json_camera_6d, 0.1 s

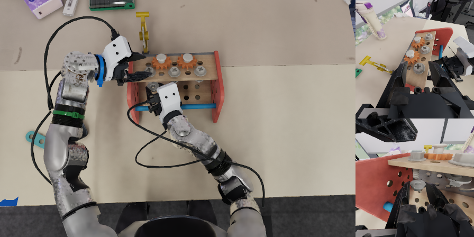R -64 -84 786, -46 -73 50, 89 -38 26, 32. L -81 -131 717, 81 -15 57, 35 90 -26, 44. Camera 847, 1 -26 -97
{"right": {"position": [-0.064, -0.084, 0.786], "rotation": [0.000, -0.568, -0.823, 0.888, -0.378, 0.261], "gripper": 0.032}, "left": {"position": [-0.081, -0.131, 0.717], "rotation": [0.471, -0.408, -0.782, 0.346, 0.901, -0.261], "gripper": 0.044}}

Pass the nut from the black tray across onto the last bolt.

{"right": {"position": [-0.073, -0.089, 0.785], "rotation": [-0.004, -0.556, -0.831, 0.882, -0.394, 0.259], "gripper": 0.000}, "left": {"position": [-0.081, -0.130, 0.720], "rotation": [0.478, -0.399, -0.782, 0.350, 0.904, -0.248], "gripper": 0.045}}
